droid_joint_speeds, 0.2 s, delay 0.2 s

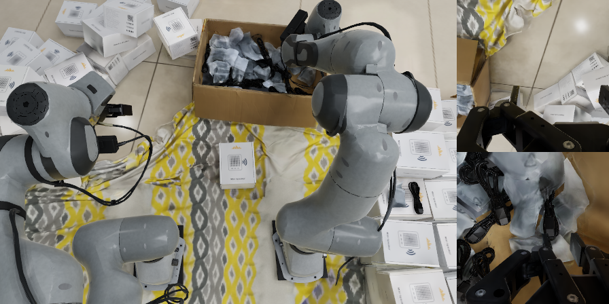R joints -13 29 6 -109 -9 155 129, 699 -346 127, 29 -7 -95, 74 -62 27, 28. L joints 3 -62 8 -162 5 125 8, 343 310 377, 43 2 -90, 0 100 2, 87. Camera -42 -7 1080, 33 -1 -94, -5 -100 -1

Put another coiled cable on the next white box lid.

[0.04, 0.21, -0.04, 0.13, 0.00, 0.08, 0.00, 0.68, 0.00, 0.00, 0.00, 0.00, 0.00, 0.00, 0.00, 0.00]
